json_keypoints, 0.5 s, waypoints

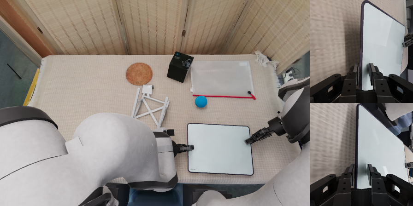R 290 -435 46, -40 67 -62, -10 64 76, 23. L 247 -145 54, 17 -76 -63, -7 -65 76, 18. Camera 134 -11 867, 37 3 -93, 4 -100 -2
{"right": {"points": [337.9, -515.0, 120.9, 291.8, -448.4, 29.8, 287.4, -420.7, 62.4]}, "left": {"points": [226.4, -54.1, 130.0, 245.3, -157.5, 69.0, 247.9, -132.9, 40.0]}}

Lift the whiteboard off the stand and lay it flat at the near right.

{"right": {"points": [354.3, -519.3, 112.5, 313.7, -457.1, 14.1, 304.2, -421.4, 56.8]}, "left": {"points": [226.5, -60.9, 105.6, 244.1, -168.7, 49.4, 247.8, -135.0, 10.0]}}
